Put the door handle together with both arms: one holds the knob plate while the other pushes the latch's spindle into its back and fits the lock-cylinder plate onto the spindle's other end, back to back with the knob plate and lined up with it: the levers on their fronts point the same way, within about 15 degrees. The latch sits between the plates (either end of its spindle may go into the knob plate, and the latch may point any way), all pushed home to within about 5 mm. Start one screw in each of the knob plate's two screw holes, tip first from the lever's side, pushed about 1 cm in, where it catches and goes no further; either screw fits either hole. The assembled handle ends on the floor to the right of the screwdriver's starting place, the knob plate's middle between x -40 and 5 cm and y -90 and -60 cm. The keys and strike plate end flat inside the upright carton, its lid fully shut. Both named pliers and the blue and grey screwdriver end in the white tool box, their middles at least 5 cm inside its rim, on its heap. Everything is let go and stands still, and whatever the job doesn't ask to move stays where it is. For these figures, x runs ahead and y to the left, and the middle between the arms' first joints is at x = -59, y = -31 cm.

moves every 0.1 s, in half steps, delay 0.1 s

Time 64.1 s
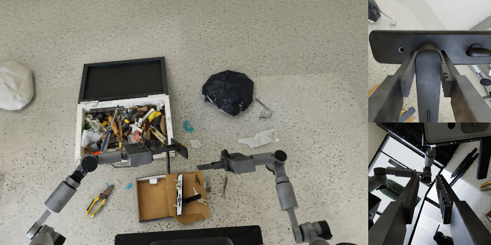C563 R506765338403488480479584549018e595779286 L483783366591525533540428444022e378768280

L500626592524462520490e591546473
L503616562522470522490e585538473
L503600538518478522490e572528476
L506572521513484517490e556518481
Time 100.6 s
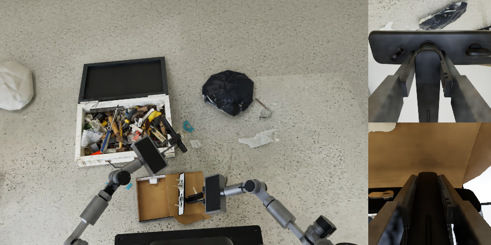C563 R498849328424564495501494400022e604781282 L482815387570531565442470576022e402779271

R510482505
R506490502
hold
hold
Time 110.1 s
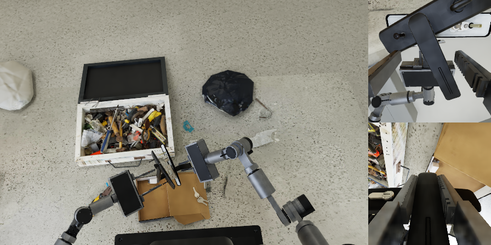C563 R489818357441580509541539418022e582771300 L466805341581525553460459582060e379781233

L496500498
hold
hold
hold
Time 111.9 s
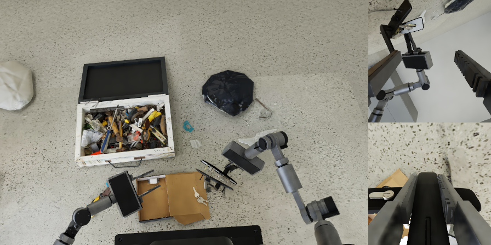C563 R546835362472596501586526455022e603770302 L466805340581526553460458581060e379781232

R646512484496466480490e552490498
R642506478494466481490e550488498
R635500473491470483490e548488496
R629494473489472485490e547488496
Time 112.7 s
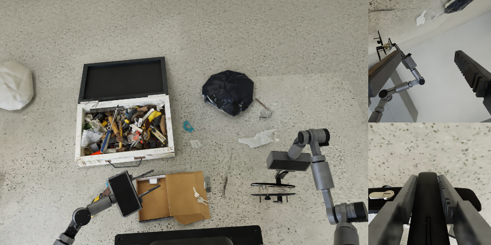C563 R600835352497598482600503499022e622765300 L466805340581526553460458581060e379781232

R560488477492486497490e525494492
R544492482494490498490e518494496
R525496488496494498490e510498497
R508498495e502500498
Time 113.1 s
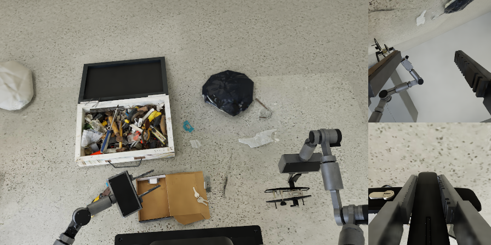C563 R612833348501597477600501508022e627764299 L466805340581526553460458581060e379781232

hold
hold
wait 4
R500510500
R500522500
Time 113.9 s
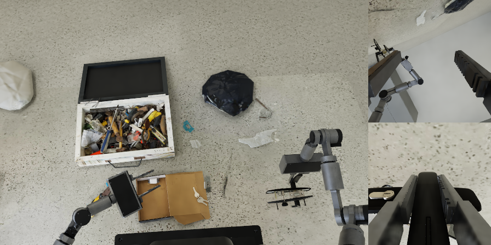C563 R612833347502597477600500509022e627764299 L466805340581526553460458581060e379781232

R500524500
R500524498
R500526498
R500524500
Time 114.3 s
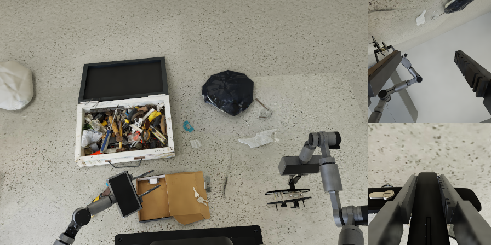C563 R613838347502597477600500508022e627765298 L466805340581526553460458581060e379781232

R498524500
R498524498
R500524498
R500526500
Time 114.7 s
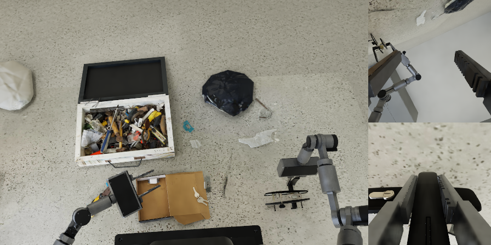C563 R613843347502597477600500509022e625766298 L466805340581526553460458581060e379781232

R500526500
R500524498
R498524498
R498524500
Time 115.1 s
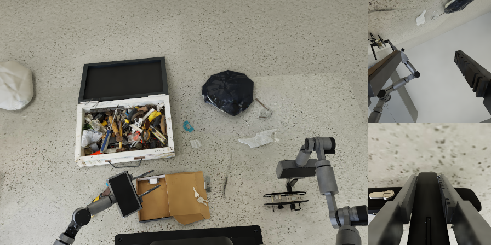C563 R613849347502597477600500509022e624766298 L466805340581526553460458581060e379781232

R500524500
R500524498
R500518498
R500512500
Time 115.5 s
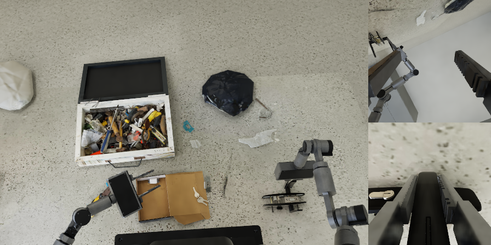C563 R612854347502597477600500509022e623767298 L466805340581526553460458581060e379781232

R500506500500500502524
R500502500500500502524
R500500500500500500518
R500500500500500500505
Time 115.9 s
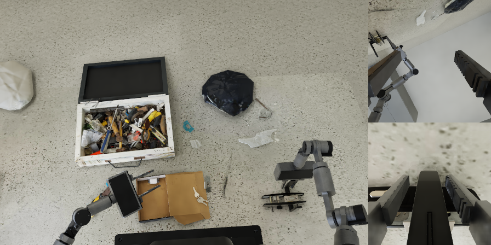C563 R612855347501597477600501509042e622767298 L466805340581526553460458581060e379781232

hold
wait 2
R499494508
R499486514
R499484516
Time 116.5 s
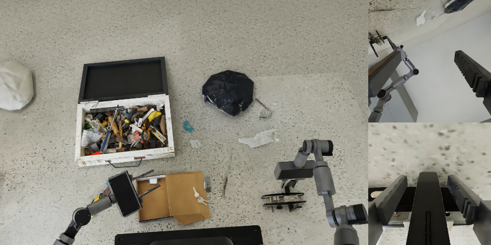C563 R612854348501597477600501509044e622767299 L466805340581526553460458581060e379781232

R499484516
R499484514500500500540
R499482514500500500540
R499482514500500500536
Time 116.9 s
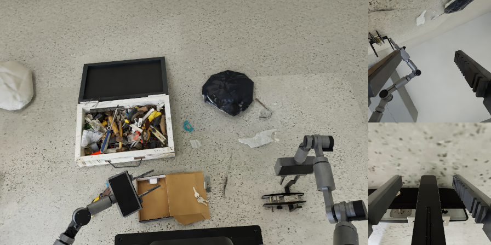C563 R612850351500597477600502509062e621765302 L466805340581526553460458581060e379781232

R499482514500500500523
R499482512500500500510
R499482514
R501490508
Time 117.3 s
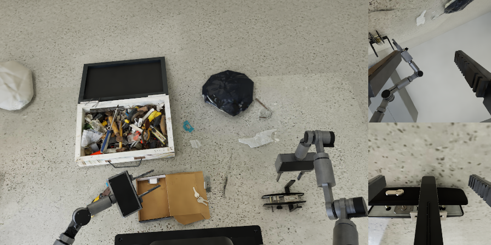C563 R612846354500597477600502508091e621763304 L466805340581526553460458581060e379781232

hold
hold
hold
L500502498e500500500
L496508498505502506500e498500500
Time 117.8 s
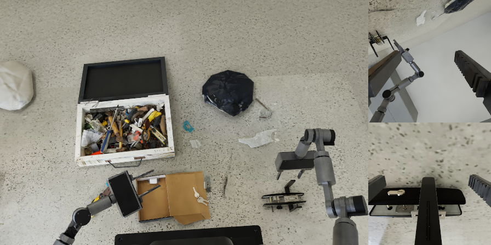C563 R611845355500597477600502509091e621762305 L466805340581526553460458581060e378780232

L490516497511504513500e498498500
L484524497514508519500e496498498
L480530494518510526500e496498498
L476534494524512530500e494498496
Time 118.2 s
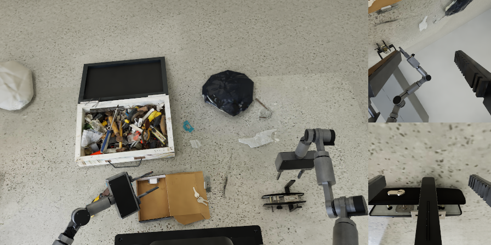C563 R611845355500597477600502509091e621762305 L463809339580530552469447579060e378780232

L471542492527514536500e492496495
L465546491529516541500e490496495
L459550491531520543500e490496495
L453552490530522545500e492496497
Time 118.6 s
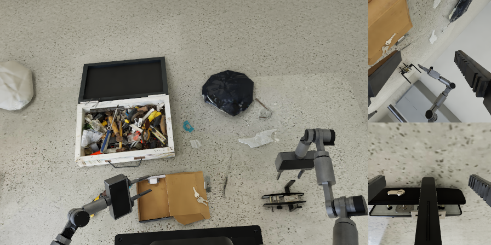C563 R611845355500597477600502509091e621762305 L456818338576541551496425566060e376779231

L449552490530526549500e490496495
L443554489532528551500e490494497
L439554489532530551500e489494493
L435554487530532551500e490494495
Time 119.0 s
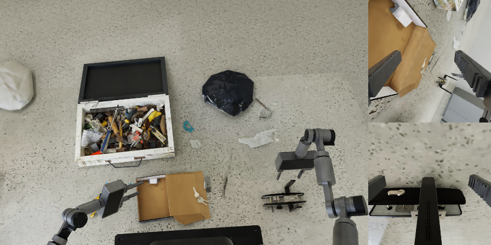C563 R612845355500597477600502509091e621762305 L445830336567556548538418543060e374778230

L429550486528534550500e490494495
L427548486526536552500e490494497
L425544488522538552500e490494497
L423540488520538550500e490494497
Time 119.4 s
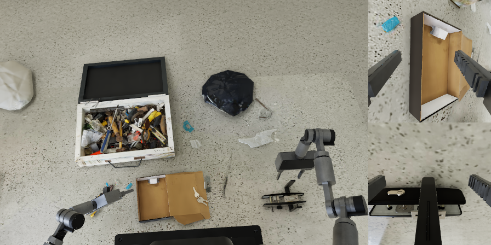C563 R612845355500597477600502509091e621762305 L429841333554571545576435510060e372777229

L425536488518536546500e491494493
L425534486514534543500e491494493
L429528486513534541500e490494495
L433522488511532539500e492494495
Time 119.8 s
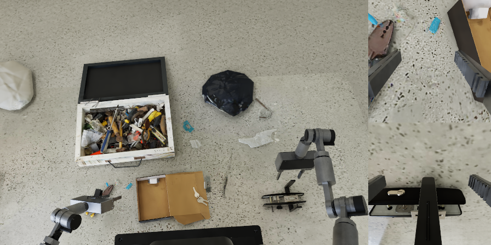C563 R612845355500597477600502509091e621762305 L413848330539581543592466480060e370776228

L439518489507530535500e494496498
L447516490506526529500e494496498
L452512492504522524500e494496498
L462508493502518520500e496498498
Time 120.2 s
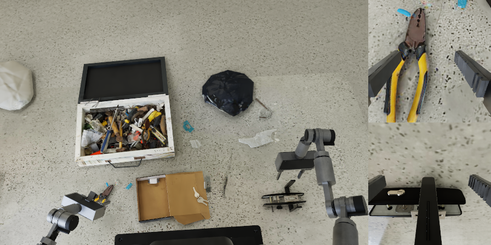C563 R612845355500597477600502509091e621762305 L400852328527587540590491458060e369775227

L474506494501512514500e496498498
L486504497501506508500e498498498
L494500500e500500498
hold
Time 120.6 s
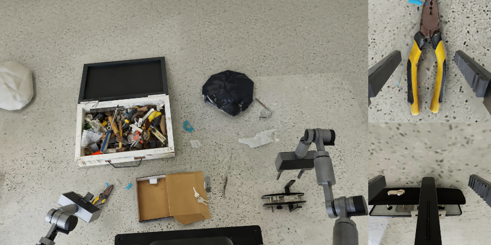C563 R612845355500597477600502509091e621762305 L394853327522589539587500451060e368775227

hold
hold
hold
L496510496500502498512
L493518491500502498512
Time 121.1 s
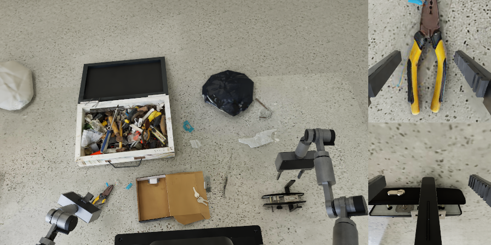C563 R612845355500597477600502509091e621762305 L394854327522589539587500451064e368774227

L495520492498500500505
L498520496
L498514500
L500512500
